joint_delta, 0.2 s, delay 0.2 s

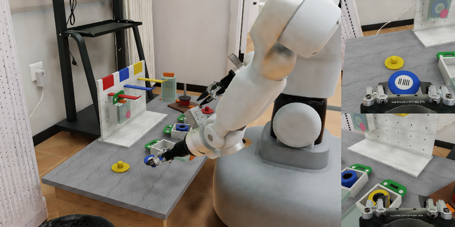R joints -47 16 -39 117 59 -1 17, 413 -182 347, 69 44 -57, 53 -85 -1, 57. L joints 29 0 68 -114 -68 -20 -18, 384 341 340, 78 -24 -58, -30 -96 -1, 59. Camera -23 1165 877, 36 -85 -38, -92 -39 0

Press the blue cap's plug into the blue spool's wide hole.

R506449532447593535492501 L480416484459547590456487
